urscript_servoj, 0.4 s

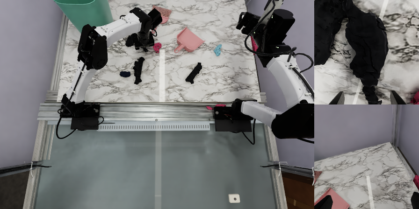R joints 2 62 45 -4 3 14, 374 -401 252, 93 -2 -36, -11 -97 -22, 94. L joints -44 142 123 -68 -9 -60, 377 83 27, 16 8 -98, 29 -96 -3, 56. Camera -150 2 812, 23 0 -97, 1 -100 1
servoj([0.0380, 1.0886, 0.7866, -0.0776, 0.0517, 0.2514]) # right
rq_move(0) # right
servoj([-0.7651, 2.4698, 2.1442, -1.1860, -0.1518, -1.0471]) # left
rq_move(103) # left

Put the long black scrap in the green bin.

servoj([-0.7611, 2.4824, 2.1235, -1.1199, -0.1528, -1.0592]) # left
rq_move(118) # left
